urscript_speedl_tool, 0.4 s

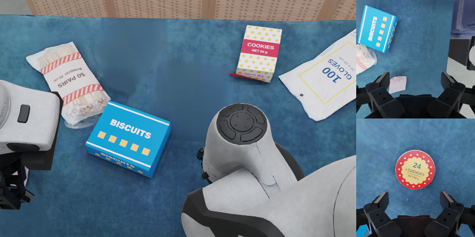R 88 800 221, 0 100 0, 52 0 -85, 85. L -221 552 185, 1 100 1, -4 1 -100, 85. Camera 870, 0 90 43, 100 0 0

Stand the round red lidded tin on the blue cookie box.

speedl(in_tool([0.006, 0.002, 0.042, 0.00, 0.00, 0.00]), a=5) # right
rq_move(1) # right
speedl(in_tool([0.000, 0.000, 0.000, 0.00, 0.00, 0.00]), a=5) # left
rq_move(0) # left
